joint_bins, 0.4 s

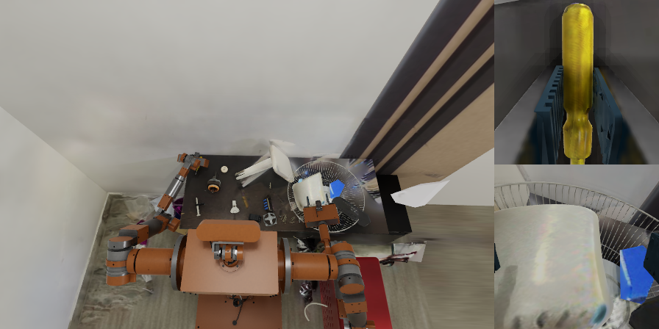R joints 68 -71 -83 -118 12 30 -8, 384 -402 150, 93 -3 -37, 9 -96 28, 88. L joints -116 -93 114 -73 -2 75 -15, 642 268 23, 39 -7 -92, -17 -98 0, 15. Camera -107 -49 1444, 46 1 -89, 3 -100 0

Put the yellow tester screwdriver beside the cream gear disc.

128 128 128 128 128 128 128 255 129 128 128 130 129 125 128 90
